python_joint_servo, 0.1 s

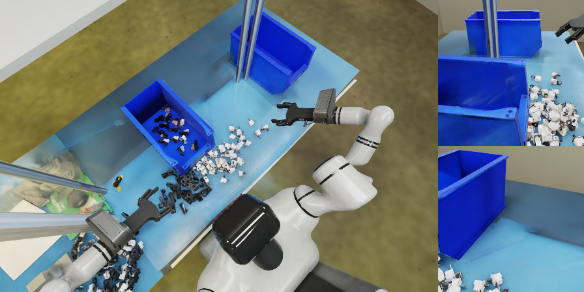R joints -17 103 -22 -100 -91 -108 118, 248 -407 162, 76 34 -56, 42 -91 1, 62. L joints -15 -58 106 99 45 62 -103, 294 117 205, 13 -85 -50, -99 -15 -1, 61. Camera 122 27 907, 24 -22 -95, -68 -73 0
right.servo_j([-0.291, 1.789, -0.380, -1.737, -1.595, -1.891, 2.066])
right.gripper.move(0.062)
left.servo_j([-0.260, -1.010, 1.841, 1.723, 0.793, 1.077, -1.801])
left.gripper.move(0.061)

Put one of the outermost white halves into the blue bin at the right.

left.servo_j([-0.182, -1.124, 1.808, 1.670, 0.704, 1.180, -1.656])
left.gripper.move(0.062)
